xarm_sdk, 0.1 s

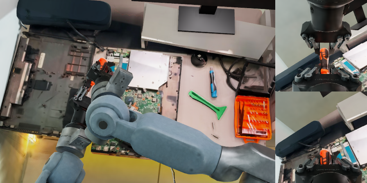R 527 75 123, 72 11 -68, -32 -82 -47, 25. L 495 96 108, 94 -23 -23, -32 -82 -48, 19. Camera 114 -13 1063, 33 -1 -94, -4 -100 0
right.set_servo_cartesian([527.2, 75.3, 122.7, -145.1, -33.9, -42.5])
right.set_gripper_position(207)
left.set_servo_cartesian([495.1, 96.3, 108.5, -116.0, -57.9, -81.4])
left.set_gripper_position(160)

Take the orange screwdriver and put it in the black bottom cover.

right.set_servo_cartesian([527.2, 75.4, 122.7, -145.2, -33.9, -42.4])
right.set_gripper_position(0)
left.set_servo_cartesian([494.1, 94.2, 108.3, -116.3, -58.0, -81.7])
left.set_gripper_position(0)
